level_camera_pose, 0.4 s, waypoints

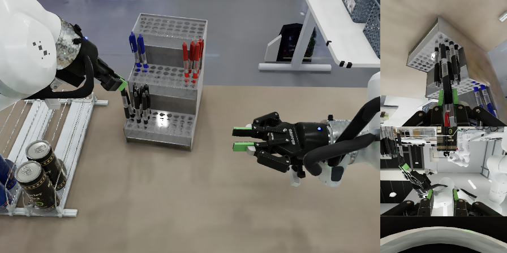R 108 508 399, -100 0 1, -1 1 -100, 30. L -149 515 566, 48 81 34, -58 1 81, 14. Camera 719, 2 76 65, 100 -2 0
R527627350400500501499501400030 L463629392548581534442501581014

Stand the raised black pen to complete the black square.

R527627350400500501499500400030 L463629393548581534442501581000
